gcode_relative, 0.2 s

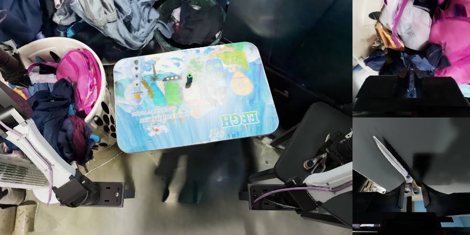R 135 -518 463, -3 3 -100, -76 -65 0, 48. L 391 591 604, 10 11 -99, 46 -88 -5, 9. Camera 4 -8 1355, 32 5 -95, 2 -100 -5

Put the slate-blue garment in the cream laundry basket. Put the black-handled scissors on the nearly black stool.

T1 G91 G1 X0.0 Y0.0 Z0.0 A0.0 B0.0 C0.0 S3.9
T2 G91 G1 X-0.1 Y0.3 Z0.8 A-0.1 B-0.2 C0.0 S0.0
